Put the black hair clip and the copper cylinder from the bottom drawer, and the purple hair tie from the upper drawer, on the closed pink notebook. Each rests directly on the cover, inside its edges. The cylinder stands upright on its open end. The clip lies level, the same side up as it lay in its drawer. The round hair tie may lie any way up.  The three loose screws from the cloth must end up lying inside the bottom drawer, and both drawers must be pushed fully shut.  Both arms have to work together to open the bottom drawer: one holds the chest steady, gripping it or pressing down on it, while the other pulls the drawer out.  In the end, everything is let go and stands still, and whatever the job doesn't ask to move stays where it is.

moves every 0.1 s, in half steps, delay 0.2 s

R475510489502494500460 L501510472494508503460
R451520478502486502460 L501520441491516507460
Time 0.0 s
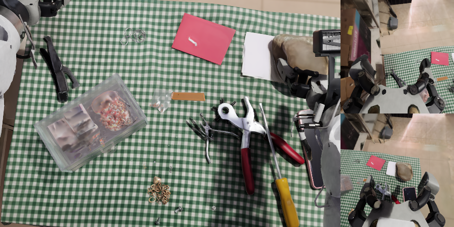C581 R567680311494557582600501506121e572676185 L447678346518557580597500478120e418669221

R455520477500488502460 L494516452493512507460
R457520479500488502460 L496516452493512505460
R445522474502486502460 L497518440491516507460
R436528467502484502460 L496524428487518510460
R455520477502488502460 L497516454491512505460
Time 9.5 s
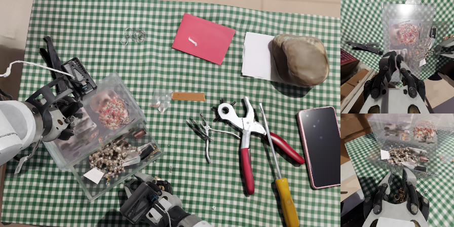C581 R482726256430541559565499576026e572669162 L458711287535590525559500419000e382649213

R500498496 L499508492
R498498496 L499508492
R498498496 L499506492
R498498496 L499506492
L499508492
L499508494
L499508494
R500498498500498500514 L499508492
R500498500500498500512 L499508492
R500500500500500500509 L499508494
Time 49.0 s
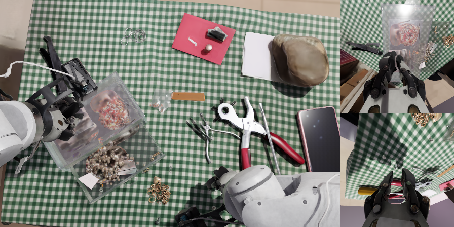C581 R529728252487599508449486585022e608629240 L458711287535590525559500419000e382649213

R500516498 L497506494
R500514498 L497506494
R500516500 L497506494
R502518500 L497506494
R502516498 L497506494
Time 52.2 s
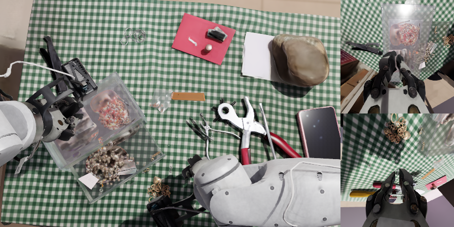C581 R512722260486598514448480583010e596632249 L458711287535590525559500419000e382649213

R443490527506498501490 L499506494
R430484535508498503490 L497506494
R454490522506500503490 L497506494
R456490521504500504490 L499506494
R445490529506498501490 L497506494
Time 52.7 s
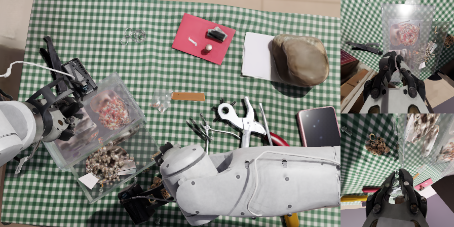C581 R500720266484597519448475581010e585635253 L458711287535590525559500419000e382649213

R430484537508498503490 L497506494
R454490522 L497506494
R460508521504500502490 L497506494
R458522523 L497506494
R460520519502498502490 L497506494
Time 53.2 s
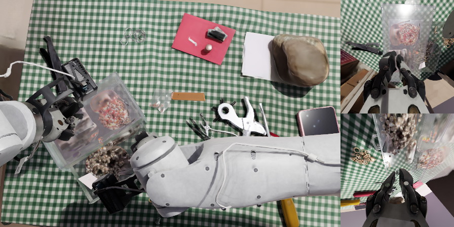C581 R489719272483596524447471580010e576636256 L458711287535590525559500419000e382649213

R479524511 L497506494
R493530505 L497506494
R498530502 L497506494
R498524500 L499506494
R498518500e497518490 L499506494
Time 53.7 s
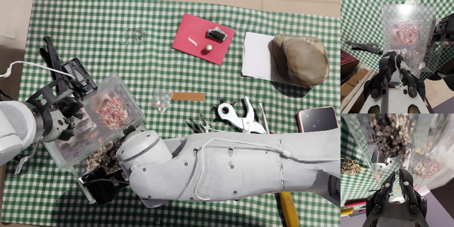C581 R483725275482595524447470579010e570639256 L458711287535590525559500419000e382649213

R496516500e497516492 L497506494
R496514500 L497506494
R498512500 L497506494
R498514498 L497506494
R498512500 L499506494
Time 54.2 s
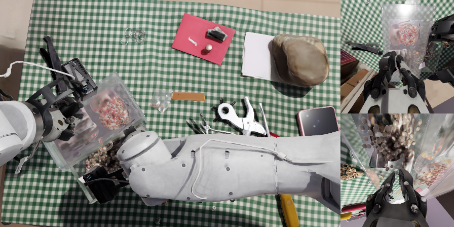C581 R483729275482595524447470579010e569642255 L458711287535590525559500419000e382649213

R498506500 L497506494
L497506494
R498500500500500500514 L497506494
R498500500500500500507 L497506494
R498500500500500500505 L497506494
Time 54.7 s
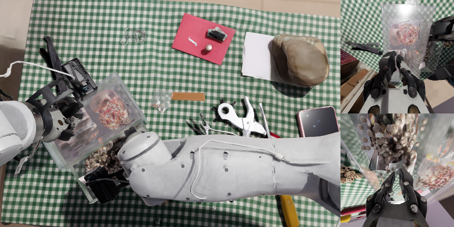C581 R483731275482595524447470579011e569643255 L458711287535590525559500419000e382649213

L499506494
L497506494
L497506494
L497506494
L497506494
L499506494
L499506494
L497506494
L497506494
L497506494
L497506494
R504476496496498496500 L497506494
R507450489489498493500 L499506494
R507434489481494490505 L497506494
R511438487474492485505 L497506494
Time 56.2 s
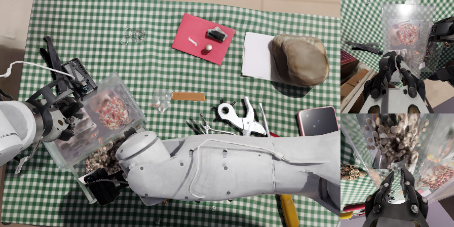C581 R484727273485597519445476580017e569641256 L458711287535590525559500419000e382649213

R511454475475484491500 L497506494
R512470462478478499500 L497506494
R518490448478474505500 L497506494
R517500440481470508500 L497506494
R521508435481470510500 L497506494
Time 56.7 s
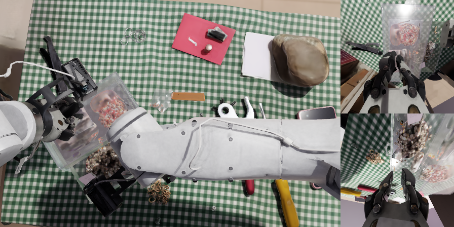C581 R487718263490599494431497572021e570635259 L458711287535590525559500419000e382649213

R522512429479470511500e526486499 L497506494
R522514431479472511500e520484502 L497506494
R523514441483470508500 L497506494
R516510464488482503500 L497506494
R510510465490486503500 L499506494
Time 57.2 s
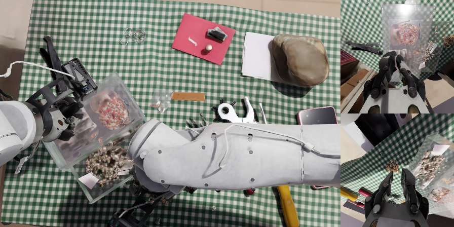C581 R492720247485595474414500551021e576633258 L458711287535590525559500419000e382649213

R510510465491484505500e497478510 L497506494
R514510466491484505500e495472513 L497506494
R513508476492486503500 L497506494
R509504487496492500500 L497506494
R505504489496494500500e487476512 L497506494
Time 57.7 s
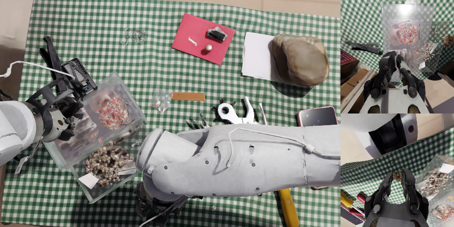C581 R494722238485592463408501540021e576631259 L458711287535590525559500419000e382649213

R504506485496494502500e484468516 L497506494
R509506493498492500500 L497506494
R509506491498492500500 L497506494
R505504489496494502500 L497506494
R506504485496494502500e482468514 L499506494
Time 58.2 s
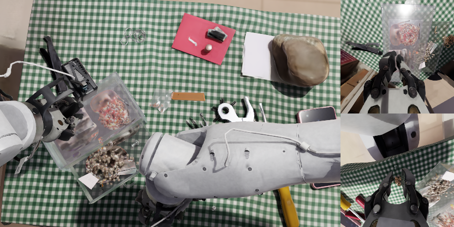C581 R495723235485590460406500535021e574627261 L458711287535590525559500419000e382649213

R507504489e474458519 L499506494
R510502501 L497506494
R506500501 L497506494
L497506494
L497506494
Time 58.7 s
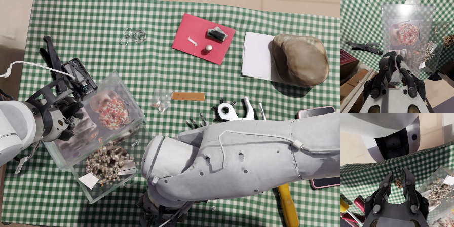C581 R495724233485590458405500532021e571624262 L458711287535590525559500419000e382649213

L497506494
L497506494
L497506494
L497506494
R498516498 L497506494
R498526496 L497506494
R499528494e471492507 L497506494
R497522494e465482510 L497506494
R504518502 L497506494
R502516502 L499506494
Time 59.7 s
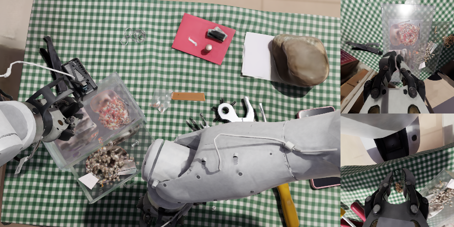C581 R495729231485589457405499532021e568623263 L458711287535590525559500419000e382649213

R500512500e474488505 L497506494
R498512498e470484506 L497506494
R502514504 L497506494
R502516504 L497506494
R500510500 L497506494
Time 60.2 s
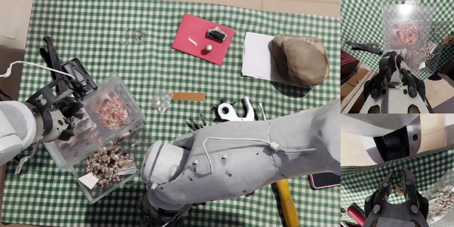C581 R495731231485589458405500532021e563621264 L458711287535590525559500419000e382649213

R500504498e488496501 L497506494
R500504498498500500478e488494501 L497506494
R502504500500498498478 L497506494
R504504504500500498488 L497506494
R502502504500500498491 L497506494
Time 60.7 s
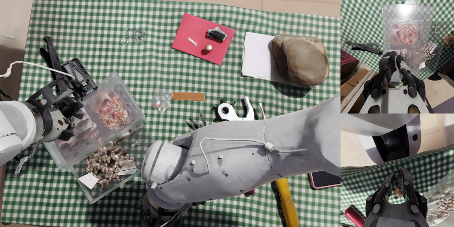C581 R495732231485589457405500532009e561620264 L458711287535590525559500419000e382649213

R502502504502500500492 L497506494
R502504504502500500491 L497506494
R502502504 L497506494
R502502504 L497506494
R502502504 L497506494
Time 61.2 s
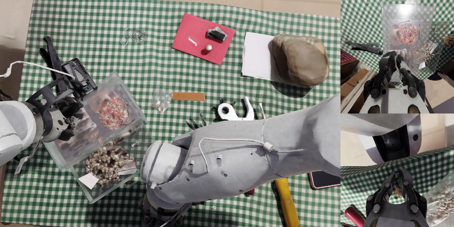C581 R495732231485589457405500531009e561619265 L458711287535590525559500419000e382649213

R502502504 L497506494
R502502504 L497506494
R502502504 L499506494
R502502504 L497506494
R502502504 L497506494
R503476508 L497506494
R505450511 L497506494
R494446533508514497491 L497506494
R484456554517526494491 L497506494
R481466563521530493491e495456505 L497506494
R481472563521528493491e490462503 L497506494
R483480564521528491491 L497506494
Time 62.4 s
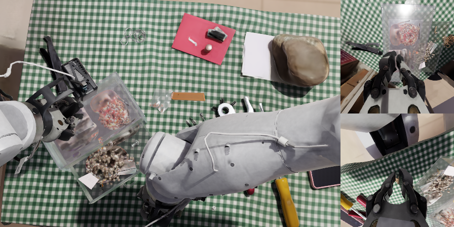C581 R493723241483593468411500546009e563612265 L458711287535590525559500419000e382649213

R479480563519530492491 L497506494
R479482561519530492491 L497506494
R479486565521530491491 L497506494
R479488565521530493491 L497506494
R477490565521530493491e484508500 L497506494
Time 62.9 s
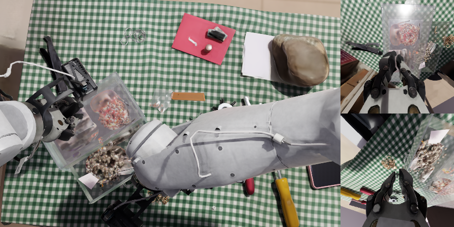C581 R490719257487599491427497569009e560607266 L458711287535590525559500419000e382649213

R479504561519528492491e478524501 L497506494
R478518549515524494491 L497506494
R485518528510516497491 L497506494
R491524509502506500491 L497506494
R496532500 L497506494
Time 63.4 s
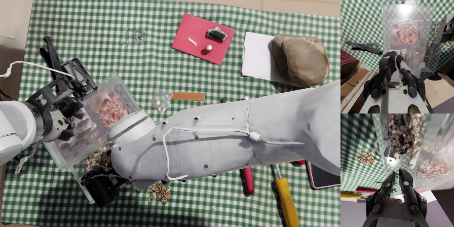C581 R486720271492599508443489582009e555609266 L458711287535590525559500419000e382649213

R500532498 L497506494
R498526496 L497506494
R498522496 L497506494
R498518498 L499506494
R498516498 L497506494
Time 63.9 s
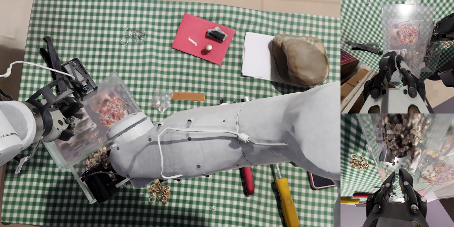C581 R486727272492599509444488582009e552614265 L458711287535590525559500419000e382649213

R498514498 L497506494
R498516496 L497506494
R498514498 L497506494
R498508498 L497506494
R498502498 L497506494
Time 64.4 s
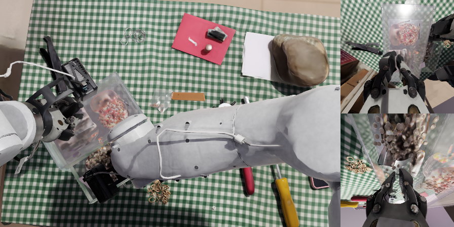C581 R486731272492599509444488582009e552616265 L458711287535590525559500419000e382649213

R498502498500500500514e504510500 L497506494
R498502498500500500508e504510500 L497506494
R496500498500502502506 L497506494
L497506494
L497506494
